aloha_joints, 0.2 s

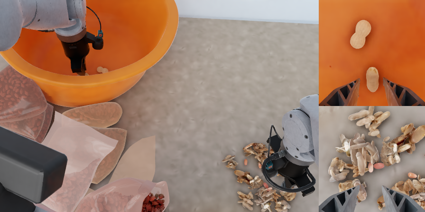R joints 5 -42 -43 -83 0 -13 51, 416 -289 48, 0 0 -100, 69 73 0, 26. L joints 0 -75 83 -39 -94 16 -50, 521 314 32, 0 0 -100, -87 -50 -1, 28. Camera 1 -166 856, 51 23 -83, 41 -91 0
[-0.002, -1.306, 1.449, -0.681, -1.642, 0.276, -0.867, 0.34, 0.090, -0.737, -0.749, -1.450, 0.001, -0.228, 0.889, 0.32]

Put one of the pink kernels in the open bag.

[-0.003, -1.310, 1.447, -0.683, -1.644, 0.280, -0.866, 0.35, 0.090, -0.737, -0.749, -1.450, 0.001, -0.228, 0.889, 0.32]
